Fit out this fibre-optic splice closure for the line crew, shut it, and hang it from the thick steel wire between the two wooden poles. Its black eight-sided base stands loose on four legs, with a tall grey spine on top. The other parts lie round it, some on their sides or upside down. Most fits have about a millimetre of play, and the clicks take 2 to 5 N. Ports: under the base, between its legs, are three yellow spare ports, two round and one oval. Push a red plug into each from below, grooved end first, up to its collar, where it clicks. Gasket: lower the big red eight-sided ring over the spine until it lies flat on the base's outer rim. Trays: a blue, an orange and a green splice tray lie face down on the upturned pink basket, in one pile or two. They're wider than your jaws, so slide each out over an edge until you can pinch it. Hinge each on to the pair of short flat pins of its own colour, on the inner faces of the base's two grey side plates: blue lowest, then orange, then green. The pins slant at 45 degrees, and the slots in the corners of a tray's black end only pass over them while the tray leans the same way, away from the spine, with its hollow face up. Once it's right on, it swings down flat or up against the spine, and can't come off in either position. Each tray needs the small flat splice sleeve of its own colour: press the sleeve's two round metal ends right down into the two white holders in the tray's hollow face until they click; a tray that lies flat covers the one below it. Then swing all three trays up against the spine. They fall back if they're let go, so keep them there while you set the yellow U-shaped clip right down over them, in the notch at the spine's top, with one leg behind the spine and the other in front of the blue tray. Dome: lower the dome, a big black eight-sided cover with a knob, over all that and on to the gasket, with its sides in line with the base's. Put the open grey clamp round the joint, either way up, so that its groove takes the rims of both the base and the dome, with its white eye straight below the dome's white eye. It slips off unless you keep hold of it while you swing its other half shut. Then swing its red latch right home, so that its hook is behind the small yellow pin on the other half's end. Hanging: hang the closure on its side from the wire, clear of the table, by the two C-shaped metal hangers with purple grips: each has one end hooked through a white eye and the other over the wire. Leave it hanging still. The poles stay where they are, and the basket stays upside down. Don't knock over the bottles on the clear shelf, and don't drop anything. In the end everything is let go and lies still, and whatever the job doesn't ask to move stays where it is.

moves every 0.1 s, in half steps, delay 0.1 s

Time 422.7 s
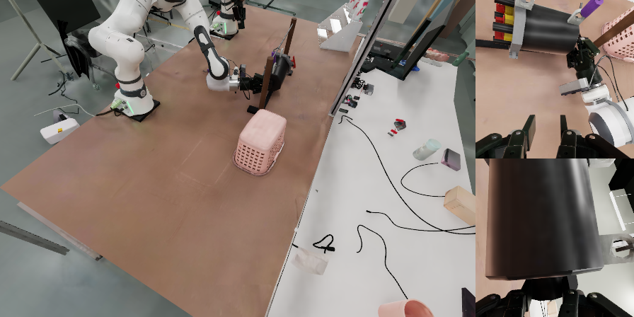C555 R558686515600495498494401485038e422598546 L512641571519588457464466413032e488546710

R500500496 L460526528511478529500
L460528528511478529500
L462532524511480529500
L463536518509480528500
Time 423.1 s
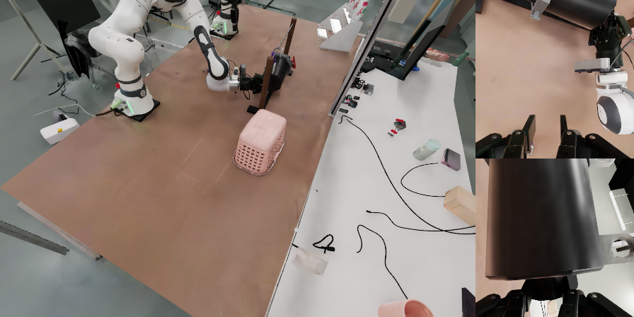C555 R558686514600495498494401485038e422598546 L503647578505594467486468406032e488546711

L466544515511478529500
L466544511512478530500
L469546510512480530500
L469546505512482530500
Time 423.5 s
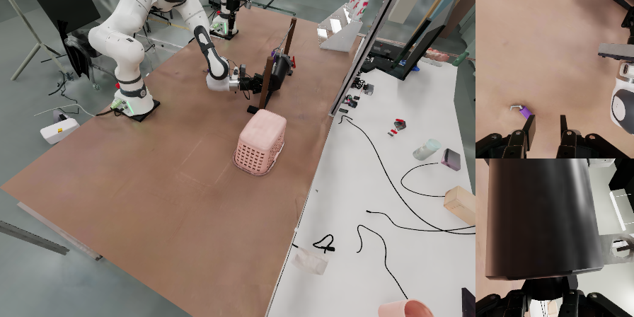C555 R558686514600495498494401485038e422598546 L495656582489596475507476403032e490547707

L469550505512480530500
Re494508508 L470552504512480530500
Re493508510 L473554501513480528500
L471554500513482528500
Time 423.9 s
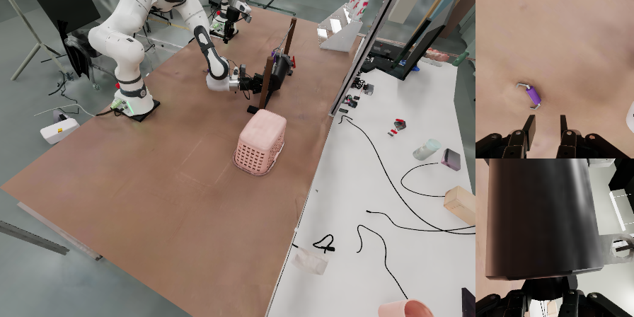C555 R558686514600495498494401485038e422598546 L490666584473594481523487404032e495548700

L472554498513480528500
L474554499512480530500
L475554502512480530500
L474554499512482530500
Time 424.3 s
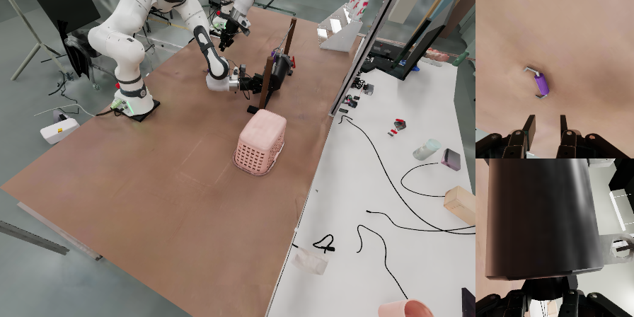C555 R558686514600495498494401485038e421599547 L483678585456589486538504408032e501552691

L474556499513482528500
L472556498512482530500
L486532498506488516500
L488526497505490513500
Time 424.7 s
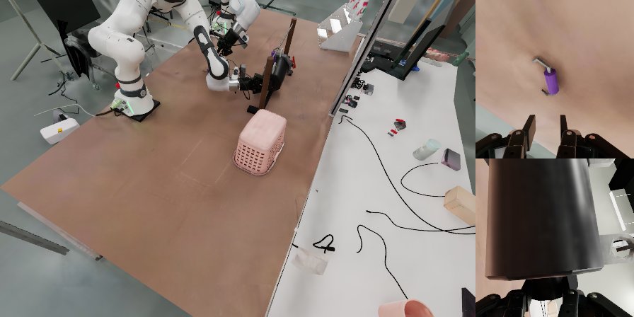C555 R558686514600495498494401485038e421599547 L477691586438578487547524415032e510559680

L486524498508488515500
L481538502509488519500
L497526496504492511500
L496512494503494508500
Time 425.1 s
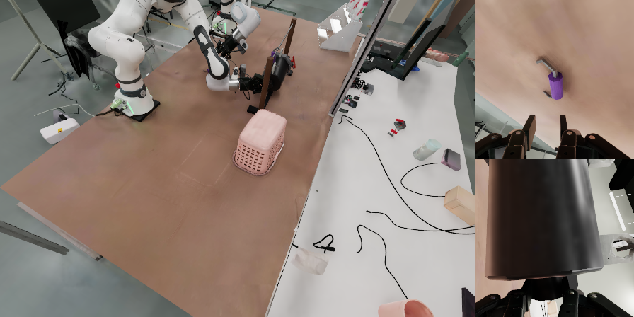C555 R558686514600495498494401485038e421599547 L474697586431571486550534420032e514563676

L493510497504494506500
L493520501505494509500
Re494506508 L498518499504494506500
Re494508508 L497512496502496505500
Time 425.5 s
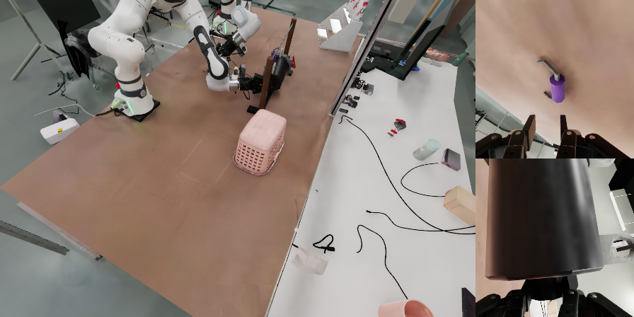C555 R558686514600495498494401485038e421599547 L472700586427567485551539423032e517566673

L495512497502496505500
L496514498504494506500
R502498496 L498514499504496506500
L501506498
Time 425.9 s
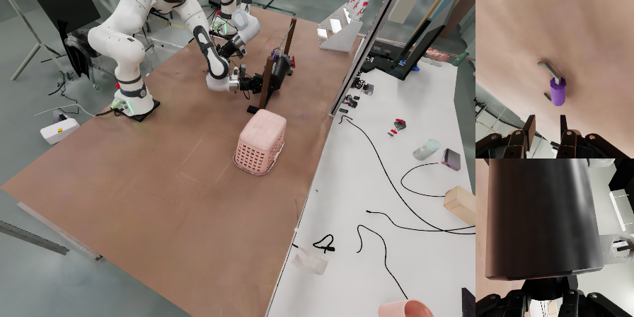C555 R558686514600495498494401485038e421600548 L471703586425564484552543426032e519568672

L502502496
L504500497
hold
hold
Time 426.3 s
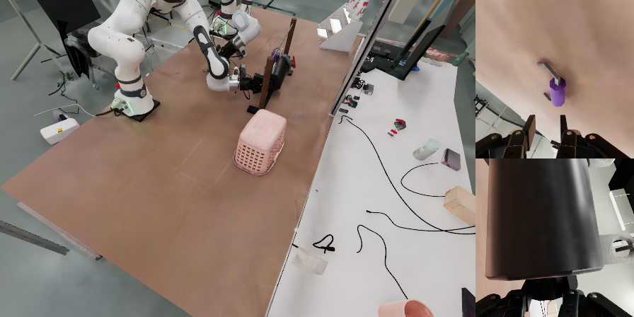C555 R558686514600495498494401485038e421600548 L470703586424564484552543426032e519569671

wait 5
L498522499
L494544499
L486552498498498499500
L484538492
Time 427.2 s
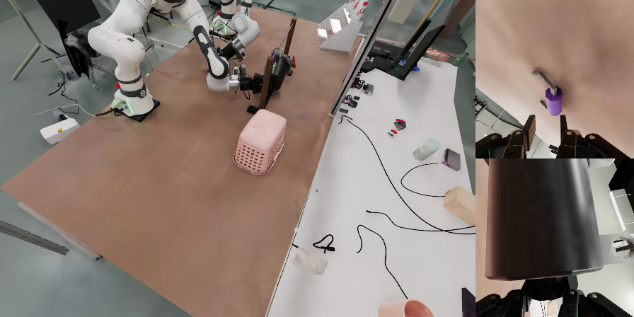C555 R558686514600495498495401485038e421600548 L470708586425564485552544427032e520571669

L484518492
L483512494
L489512495
L491508496
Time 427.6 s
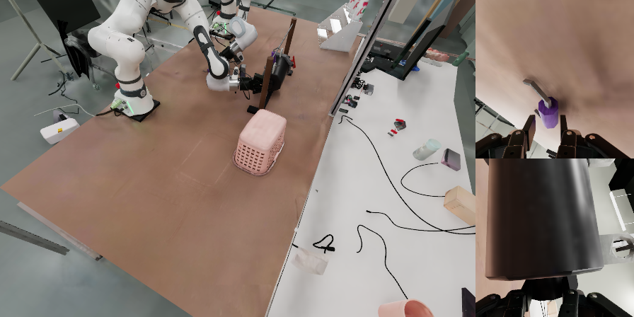C555 R558686514600495498495401485038e421600548 L467712586425564484553543427032e521575666

L494504495
L493504497
L496504498500500500468
L498502499500500500468
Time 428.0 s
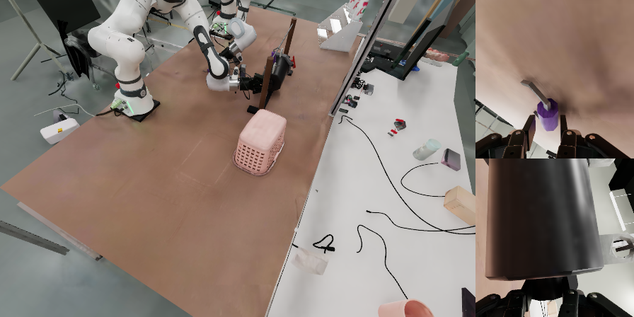C555 R558686514600495498495401485038e421600548 L466714585425564484553543427030e521576665

L498502499500500500472
L498502499500500500479
L498502499500500500479
L500502500500500500479
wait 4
L508472497499504497490
L513444495497508492490
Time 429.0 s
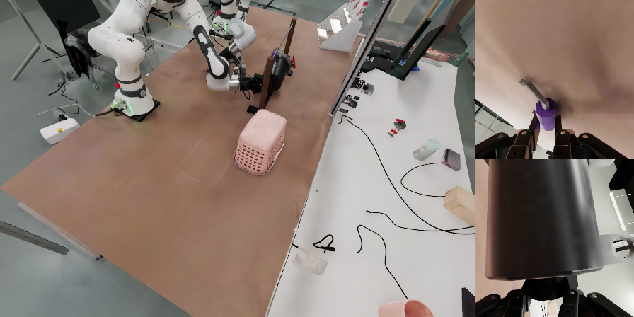C555 R558686514600495498495401485038e421600548 L466713585425565484553543426021e520575665

L530432492492516483490
L542446495491524476490
L549468494490526473490
L550470488490526473490
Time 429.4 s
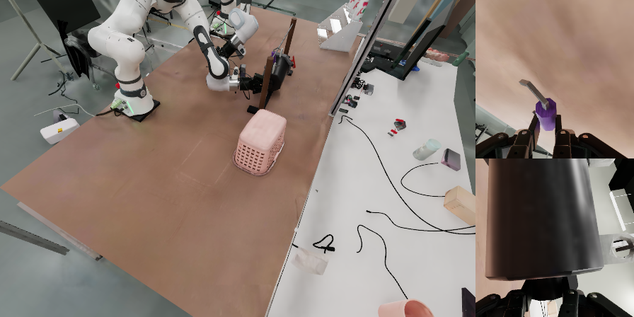C555 R558686514600495498495401485038e421600548 L473703583433573489547530417021e515567670

L547466489490526473490
L546466491490526473490
L551466491490526473490
L551468491490526473490
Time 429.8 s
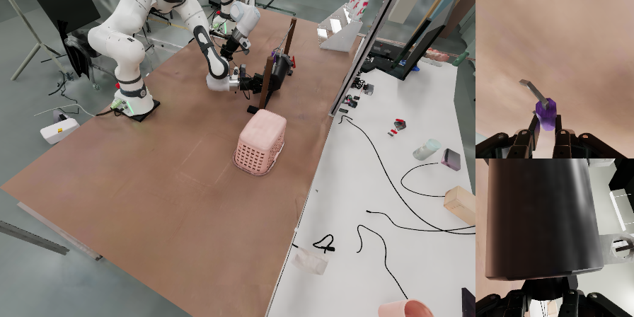C555 R558686514600495498495401485038e421600548 L483697579447585493535514407021e511563674

L548466492490526473490
L548466492489526473490
L550466492489526473490
L549466490489524473490
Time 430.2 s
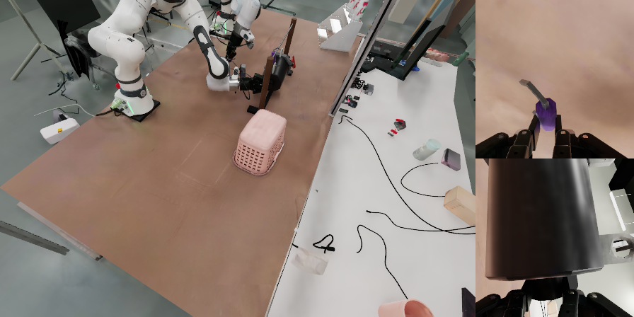C555 R558686514600495498495401485038e421600548 L493691577464593494517500401021e507560677

L550468488489526473490
L552468489489526473490
L551468491490524473490
L551468491489524473490
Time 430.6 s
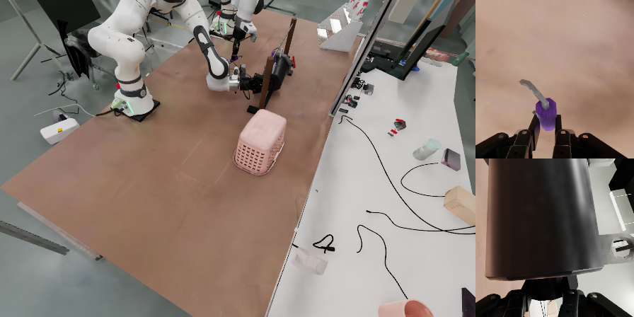C555 R558686514600495498495401485038e421600548 L504685573481598491497490401021e505558680

L549468490489526473490
L551468491489526473490
L551466491489524473490
L551466491487524472490
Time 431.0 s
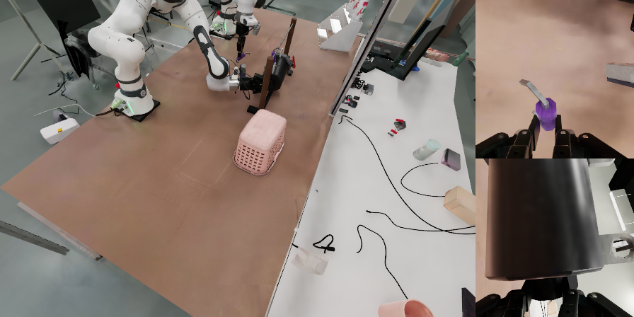C555 R558686514600495498495401485038e421600548 L514679570498599484475484405021e503556683

L550468492489526473490
L551468491489526473490
L552466489489524473490
L549466490487524472490
